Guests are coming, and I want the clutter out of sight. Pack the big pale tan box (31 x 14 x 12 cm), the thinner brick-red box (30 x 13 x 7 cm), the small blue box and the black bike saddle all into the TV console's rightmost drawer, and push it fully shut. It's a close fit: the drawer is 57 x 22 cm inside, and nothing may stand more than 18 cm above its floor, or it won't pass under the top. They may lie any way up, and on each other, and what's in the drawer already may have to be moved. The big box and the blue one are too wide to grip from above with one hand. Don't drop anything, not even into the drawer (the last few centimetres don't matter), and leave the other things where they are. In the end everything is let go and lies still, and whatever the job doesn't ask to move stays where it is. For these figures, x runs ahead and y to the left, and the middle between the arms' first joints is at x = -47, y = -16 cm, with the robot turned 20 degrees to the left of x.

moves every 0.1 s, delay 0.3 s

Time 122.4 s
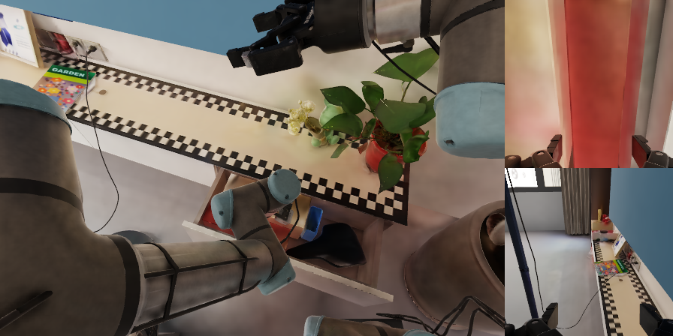C558 R494555339417544533538501593087 L495698325471595510466500406076

hold
hold
hold
hold
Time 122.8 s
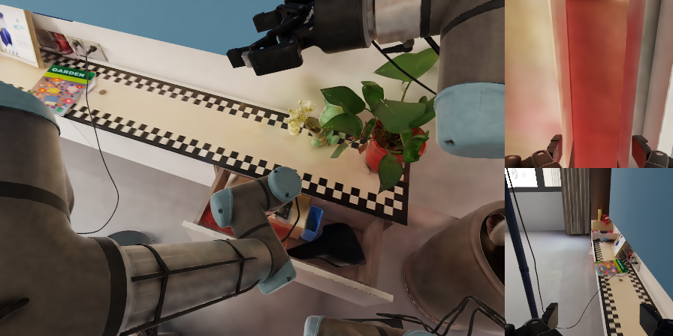C558 R494555339417544533538501593087 L495696325471595510466500406076

hold
L499497496
L497493491
L497491487500503500500
L497490483500506500500
L499492481500513500500
L501495479500519500500
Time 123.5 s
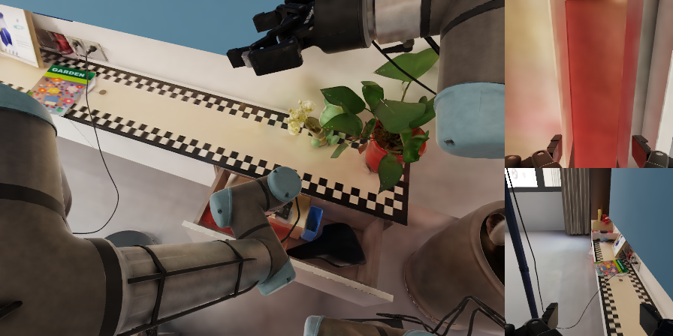C558 R494555339417544533538501593087 L494695324471595511465500406076

L503497478500525500500
L504499478500528500500
L505500477500531500500
L505500477500532500500
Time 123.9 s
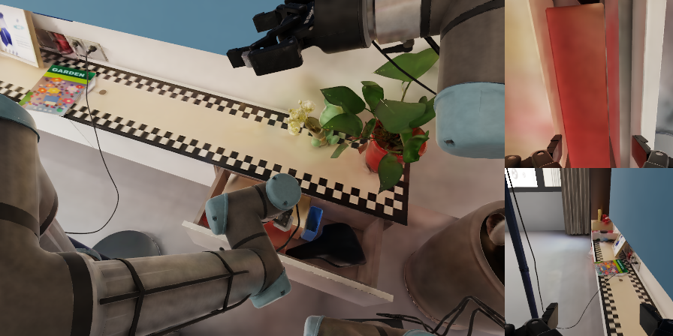C558 R494555339417544533538501593087 L494693319473595514455500411076

L505500477500532500500
L506501477500532500500
L506501477500532500500
L506501477501532500500
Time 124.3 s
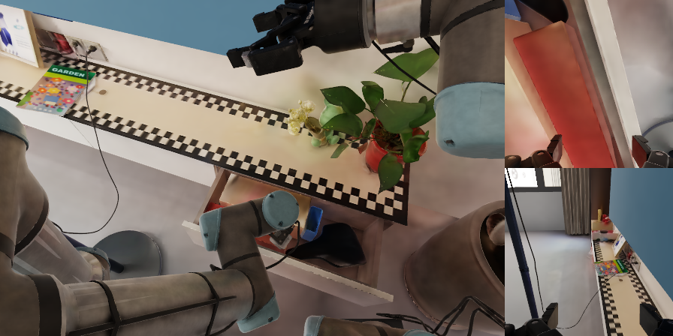C558 R494555339417544533538501593087 L495693314477595520433500425076

L506501477501532500500
L506501476501533500500
L506500476500533500500
L506500476500533500500
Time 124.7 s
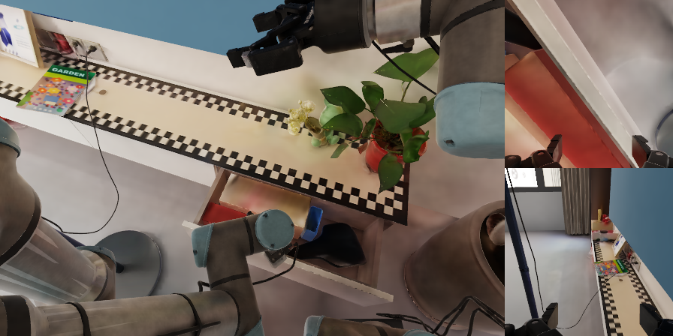C558 R494555339417544533538501593087 L497693309483595525418500443076

L506500476500532500500
L506501477500532500500
L506501477500532500500
L506501477500532500500
